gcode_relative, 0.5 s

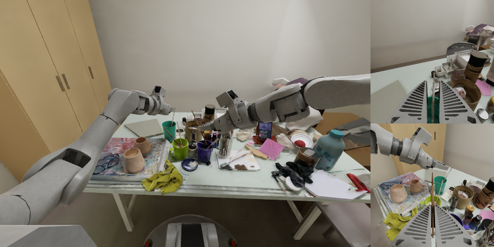R 310 -44 252, 58 57 -58, 71 -71 0, 5. L 565 110 220, 83 -29 -48, -35 -94 -3, 29. Base. Camera -237 25 593, 86 0 -50, 0 -100 -1

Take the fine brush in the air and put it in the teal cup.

T1 G91 G1 X0.0 Y0.0 Z0.0 A0.0 B0.0 C0.0 S0.0
T2 G91 G1 X-59.0 Y-4.1 Z27.7 A-6.0 B2.5 C-4.5 S30.1
